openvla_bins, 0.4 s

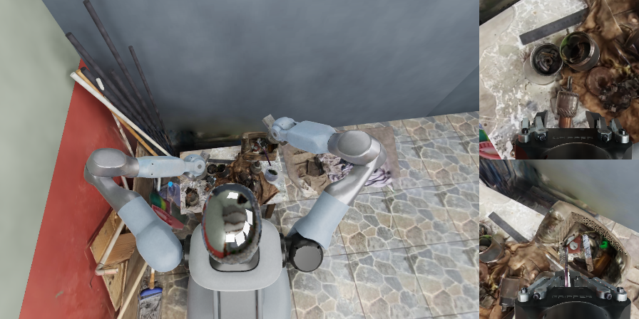R 119 -72 1318, -20 18 96, 81 -52 27, 8. L -170 119 1360, 9 33 94, 89 40 -22, 59. Camera 1339, -1 -47 -88

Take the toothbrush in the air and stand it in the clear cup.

134 146 146 128 128 128 0 128 128 128 128 128 128 147
